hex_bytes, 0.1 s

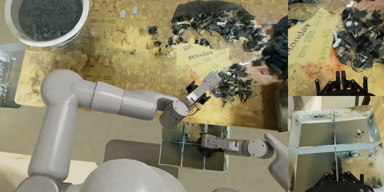R 205 1015 22, -71 69 8, 11 0 99, 3. L 228 946 232, 54 68 50, 69 0 -73, 3. Camera 958, 0 98 21, 100 0 0

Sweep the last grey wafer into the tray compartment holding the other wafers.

800800800800800800FFF7E17FB7DF80D7EE7EDF56
